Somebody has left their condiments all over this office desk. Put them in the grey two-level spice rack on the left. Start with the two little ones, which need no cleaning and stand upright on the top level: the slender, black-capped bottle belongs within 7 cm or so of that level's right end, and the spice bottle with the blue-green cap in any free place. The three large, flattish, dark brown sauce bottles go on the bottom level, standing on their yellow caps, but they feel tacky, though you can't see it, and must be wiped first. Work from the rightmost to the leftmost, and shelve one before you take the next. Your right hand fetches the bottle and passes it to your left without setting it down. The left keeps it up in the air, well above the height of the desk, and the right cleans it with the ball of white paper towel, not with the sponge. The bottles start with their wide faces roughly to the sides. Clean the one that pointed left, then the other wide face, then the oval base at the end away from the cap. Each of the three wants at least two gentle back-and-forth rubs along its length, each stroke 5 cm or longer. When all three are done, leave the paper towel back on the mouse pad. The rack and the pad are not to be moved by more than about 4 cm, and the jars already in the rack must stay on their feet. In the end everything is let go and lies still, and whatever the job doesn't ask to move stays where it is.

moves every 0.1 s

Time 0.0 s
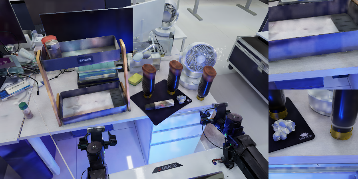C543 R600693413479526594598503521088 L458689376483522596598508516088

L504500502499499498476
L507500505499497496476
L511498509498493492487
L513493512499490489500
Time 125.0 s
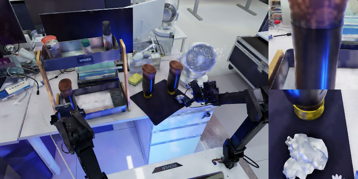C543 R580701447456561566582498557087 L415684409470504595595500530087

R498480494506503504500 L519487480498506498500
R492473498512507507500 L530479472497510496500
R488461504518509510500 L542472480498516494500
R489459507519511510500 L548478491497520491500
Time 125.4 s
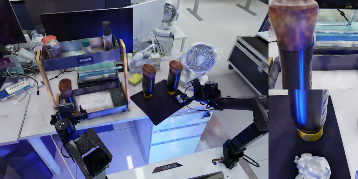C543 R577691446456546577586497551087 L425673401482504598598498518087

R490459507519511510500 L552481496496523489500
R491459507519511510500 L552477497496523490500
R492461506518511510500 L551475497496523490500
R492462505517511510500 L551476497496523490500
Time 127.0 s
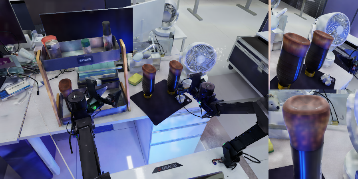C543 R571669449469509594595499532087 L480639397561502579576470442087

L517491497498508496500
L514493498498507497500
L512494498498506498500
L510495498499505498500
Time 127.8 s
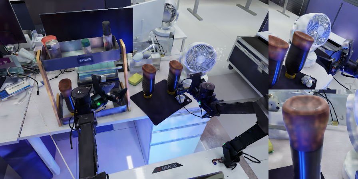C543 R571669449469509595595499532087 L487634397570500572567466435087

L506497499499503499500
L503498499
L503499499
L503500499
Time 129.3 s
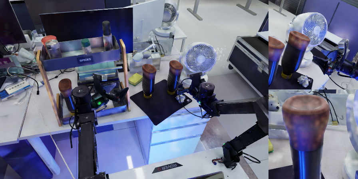C543 R571669449469509595595499532087 L488634396571500570566465433087

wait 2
R496507511
R493515522
R491517529500499501500
R490514530
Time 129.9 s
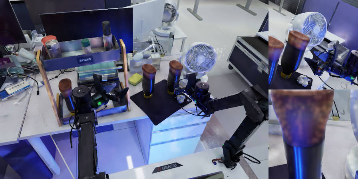C543 R569676457469511594595499531087 L488634396571500570566465433087

R490511526502498501500
R490508525
R490505525
R493502517
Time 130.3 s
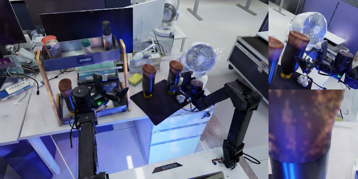C543 R566681466469511594595499532087 L488634396571500570566465433087

R494501514
R493498515
R494499515
R496500510
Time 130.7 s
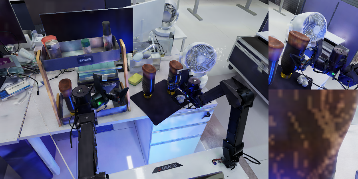C543 R564681472468509594595499532087 L488634396571500570566465433087

R496501508
R496501508
R496501508
R497501507
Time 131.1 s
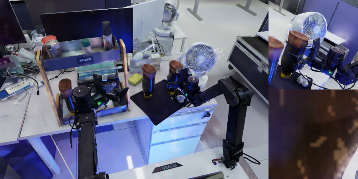C543 R563681475468509594595499532087 L488634396571500570566465433087

R497501507
R497501507
R498501504
R499500502
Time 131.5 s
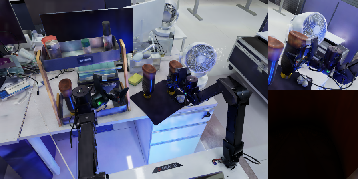C543 R562682476468510594595499532087 L488634396571500570566465433087

hold
hold
hold
hold
hold
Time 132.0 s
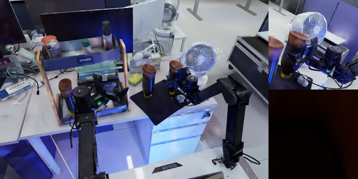C543 R562682477468510594595499532087 L488634396571500570566465433087

hold
hold
R499500500500499500460
R500500500500499500460
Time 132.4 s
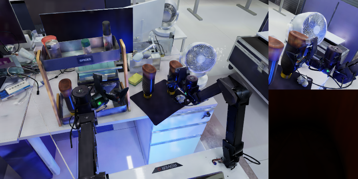C543 R562682477467510594594499533067 L488634396571500570566465433087

R500500500500500500460
R500500500500501500460
R501500500500501500460
R501500500500501500460
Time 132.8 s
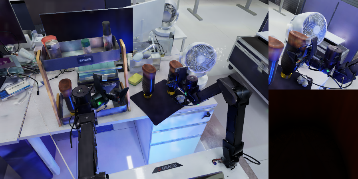C543 R561682477467510594594499534059 L488634396571500570566465433087

L506501501500504500500
L513501502500508501500
L520502502500513502500
L524502502500515502500
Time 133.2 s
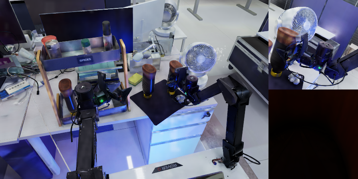C543 R561682477467510594594499533059 L494634398579501562558464427087

R501486500 L527504502499517502500
R501471500 L528504503500518502500
R501459500 L523503502500515502500
R499445500504499503490 L517503500500511502500
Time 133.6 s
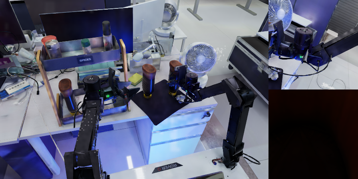C543 R562681476468520593594498533059 L503636399590503544542463417087

R497433501508498505490 L514502500501509502500
R496441502510498505490 L509502500501506501500
R492447491508492506490 L507502500501505501500
R488452480505486507490 L508500500501505501500
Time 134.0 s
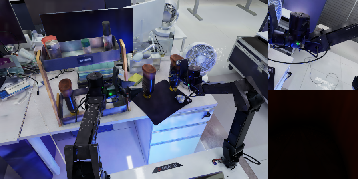C543 R561670474464521591593499537059 L507636400593504537536464414087

R486453479505486507490 L508501499500505501500
R483453476506484508490 L504501499
R482457471504481508490
R486462478505485508490
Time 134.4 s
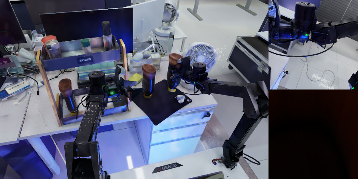C543 R556662465446522581584506554059 L508636400594505534533464413087

R485462477505484508490
R485461473504482508490
R486463477505485507490
R484461475505484507490
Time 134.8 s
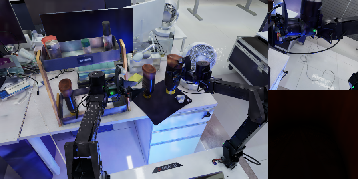C543 R552659456432524570573513567059 L509636399594505534533464413087

R483459471504482508490
R486460476506484508490
R484457474506483508490
R484457471505481508490
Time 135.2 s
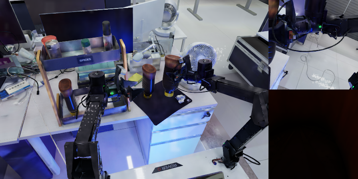C543 R548654448421523556560520577059 L509636399594505534533464413087

R487462476505484507490
R485461472505483508490
R485461469504481508490
R486464473505484507490
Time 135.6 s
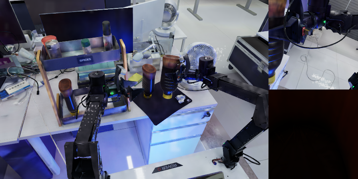C543 R543649439411521540544526586059 L509636399594505534533464413087

R486463470505482507490
R485463467503480507490
R488466472504483507490
R487466468503482508490
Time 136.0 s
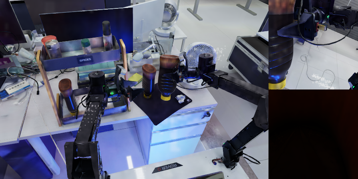C543 R538644431404518523527530591059 L509636399594505534533464413087

R486467466502480507490
R489468471503483507490
R489470468503482507490
R489472470502482506490
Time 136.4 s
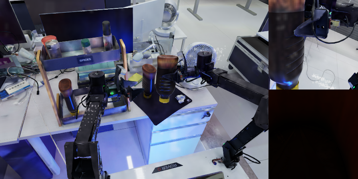C543 R534638422401514505510535593059 L509636399594505534533464413087

R490472472503483506490
R492474473502484506490
R494478477502487506490
R495479479502488505490
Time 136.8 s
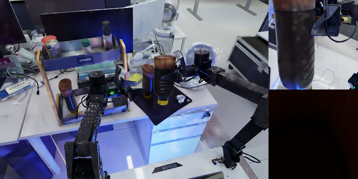C543 R531634415401511490495538592059 L509636399594505534533464413087

R496479481503489505490
R497480483504490505490
R498482485504491505490
R498482486504492505490
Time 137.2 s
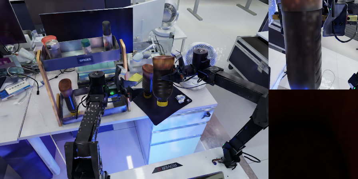C543 R529632411402509483488539591059 L509636399594505533533464413087

R499482486504492505490
R499482486504492504490
R499482487504493504490
R500485490504495504490
